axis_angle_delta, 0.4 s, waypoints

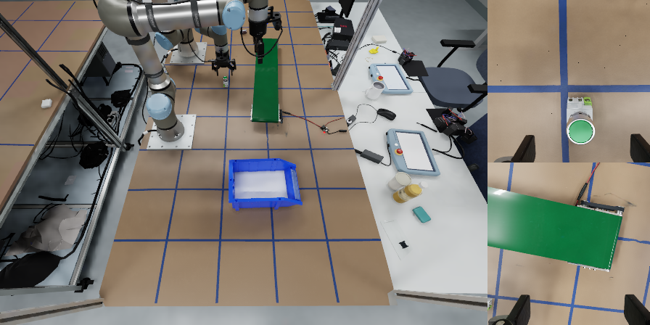R 488 -199 358, 7 -3 -100, 14 -99 4, 87. L 292 32 80, 0 0 -100, -100 -1 0, 87. Camera 428 -1110 986, -1 48 -88, 100 0 -1

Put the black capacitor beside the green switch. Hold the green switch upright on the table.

left position: 0.0 -0.2 1.2; rotation: -0.91 -0.32 -0.28 0.1; gripper: 8.7
